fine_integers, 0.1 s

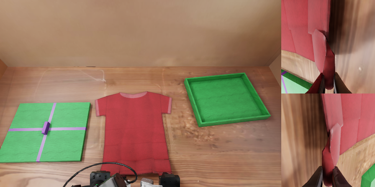R 151 -88 72, 62 4 -78, 78 -1 63, 10. L 147 136 79, 47 -1 -88, -88 -1 -47, 10. Camera 62 5 783, 55 0 -83, -1 -100 0
15145,-8780,7221,18369,18543,6899,1027,14700,13577,7880,-19561,19487,-5048,1032

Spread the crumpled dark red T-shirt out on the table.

14847,-8931,6511,18196,18624,6439,0,14488,14175,7194,-19601,19290,-5031,0
